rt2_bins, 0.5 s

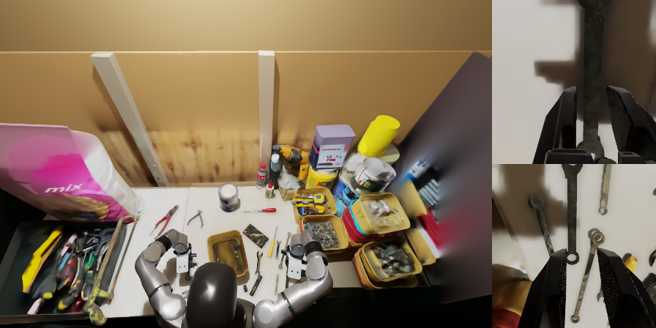R 204 -263 119, -18 2 -98, 17 99 -1, 22. L 230 200 15, -16 -3 -99, -17 99 0, 22. Camera -50 -61 1051, 66 0 -75, 3 -100 2

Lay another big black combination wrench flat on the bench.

0 128 128 128 128 128 128 189 128 127 147 129 128 128 191
